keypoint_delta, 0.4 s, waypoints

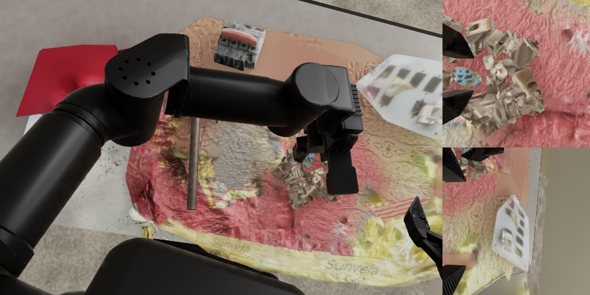R 403 672 85, 12 57 81, 99 -1 -14, 103. L 210 829 204, 2 100 -5, -100 2 -5, 45. Camera 859, 0 97 26, 100 0 0

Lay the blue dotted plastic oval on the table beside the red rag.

L499501497507500506490500500
